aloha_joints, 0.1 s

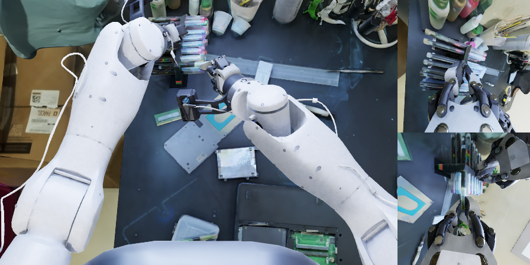R joints -33 -67 25 -74 -113 -28 17, 603 -16 139, 67 45 -58, 56 21 80, 8. L joints 26 -97 -74 -31 45 21 -43, 683 59 138, 56 -30 -77, 20 -85 49, 0. Camera 185 -5 1017, 28 1 -96, 4 -100 0
[0.450, -1.690, -1.288, -0.547, 0.792, 0.362, -0.758, 0.00, -0.575, -1.170, 0.428, -1.284, -1.965, -0.488, 0.302, 0.07]

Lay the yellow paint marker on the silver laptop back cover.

[0.450, -1.691, -1.287, -0.534, 0.793, 0.366, -0.757, 0.00, -0.578, -1.071, 0.450, -1.344, -1.948, -0.503, 0.264, 0.00]
